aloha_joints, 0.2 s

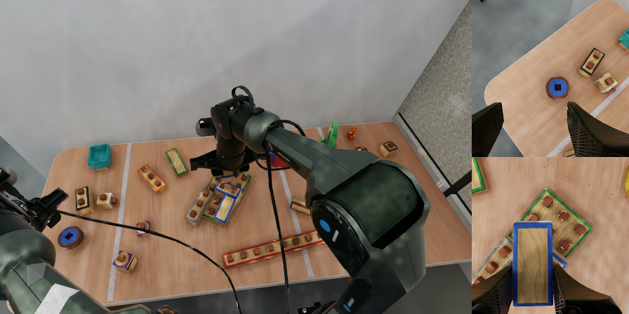R joints 26 101 -74 0 60 20, 324 19 116, 13 9 -99, 13 -99 -7, 31. L joints 49 67 -50 1 48 -2, 179 377 197, 32 41 -85, 78 -62 0, 58. Camera -31 33 657, 59 -6 -80, -10 -100 0
[0.855, 1.170, -0.877, 0.010, 0.831, -0.028, 0.58, 0.461, 1.765, -1.296, 0.004, 1.050, 0.347, 0.31]

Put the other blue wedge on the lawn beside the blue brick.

[0.855, 1.170, -0.877, 0.010, 0.831, -0.028, 0.59, 0.377, 1.807, -1.331, 0.008, 1.081, 0.651, 0.00]
